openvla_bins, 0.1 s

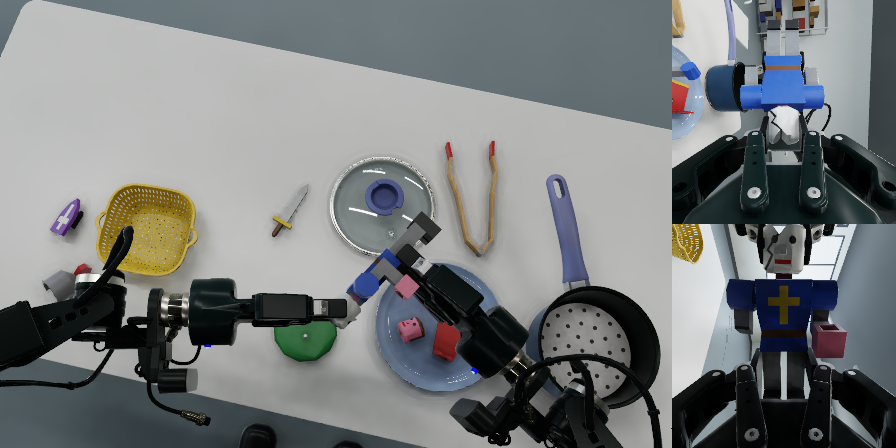R 80 41 754, -72 -68 10, 7 -22 -97, 45. L -1 99 735, 100 -1 7, 7 -21 -97, 33. Camera 992, 0 -28 -96

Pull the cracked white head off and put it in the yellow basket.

128 128 128 128 128 128 1 128 128 128 128 128 128 0
